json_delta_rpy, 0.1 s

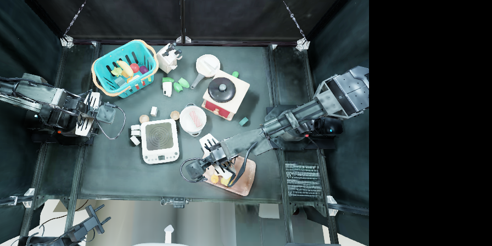R -156 -120 124, -2 10 -99, -84 -55 -4, 48. L -32 282 151, -4 -25 -97, 99 -16 0, 63. Camera -234 -28 876, 27 2 -96, 2 -100 -1

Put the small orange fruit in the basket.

{"right": {"position": {"x": -6.3, "y": -5.6, "z": -1.3}, "rotation": {"roll": -0.7, "pitch": 0.2, "yaw": 0.6}, "grip": 0.78}}
